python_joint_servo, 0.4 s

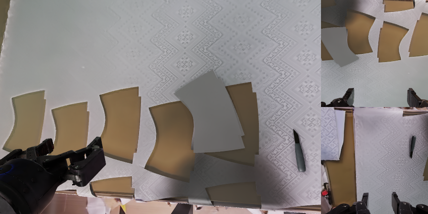R joints 61 -124 116 -101 -76 -28, 385 -318 372, 40 6 -91, -3 100 5, 41. L joints 73 -127 111 -101 -80 -16, 371 403 438, 49 3 -87, -4 100 1, 88. Camera 359 172 806, 20 21 -96, 4 -98 -21
right.servo_j([1.057, -2.164, 2.029, -1.761, -1.319, -0.483])
right.gripper.move(0.041)
left.servo_j([1.276, -2.209, 1.935, -1.771, -1.403, -0.276])
left.gripper.move(0.088)

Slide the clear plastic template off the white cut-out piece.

right.servo_j([1.480, -1.933, 2.098, -1.971, -1.360, -0.125])
right.gripper.move(0.000)
